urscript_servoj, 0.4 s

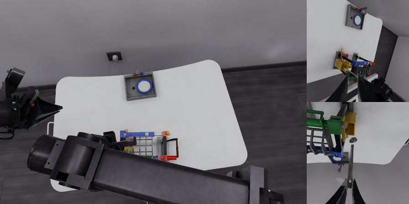R joints 69 127 121 -72 29 -116, 256 107 226, 46 -1 -89, -1 100 -2, 8. L joints 5 86 75 -61 43 -17, 328 212 280, 25 -65 -72, 17 -70 70, 13. Camera 135 -7 743, 37 -5 -93, -13 -99 0
servoj([1.2055, 2.2119, 2.1116, -1.2632, 0.5103, -2.0163]) # right
rq_move(231) # right
servoj([0.0939, 1.4987, 1.3105, -1.0640, 0.7477, -0.2948]) # left
rq_move(216) # left

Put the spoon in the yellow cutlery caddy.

servoj([1.2050, 2.2048, 2.0119, -1.1778, 0.5224, -2.0588]) # right
rq_move(255) # right
rq_move(218) # left
